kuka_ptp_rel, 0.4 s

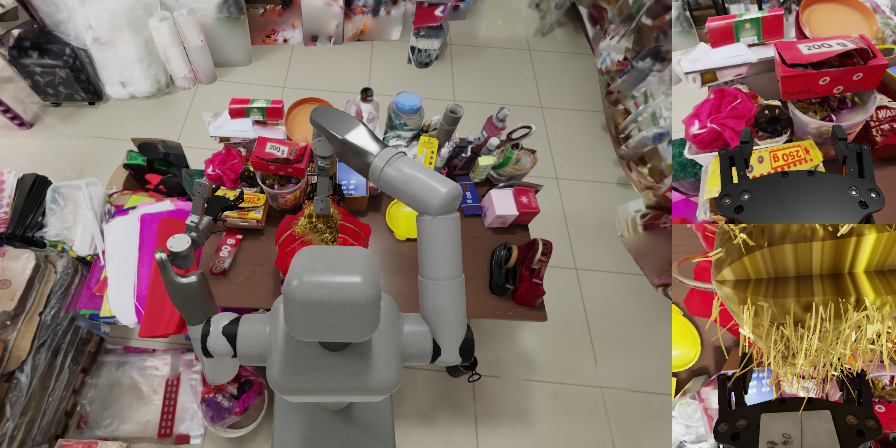R joints 126 -7 -131 -59 52 -44 79, 424 36 288, -11 0 -99, 1 100 -1, 69. L joints 5 15 -30 -125 -5 48 -46, 464 330 267, 93 -26 -27, -27 -96 -1, 70. Camera -163 2 1239, 47 0 -88, 2 -100 1

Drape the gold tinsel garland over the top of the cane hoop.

R: PTP_REL {A1 11.44, A2 6.35, A3 2.57, A4 -8.77, A5 -4.64, A6 6.97, A7 -1.11}
R: GRIP(69.8)
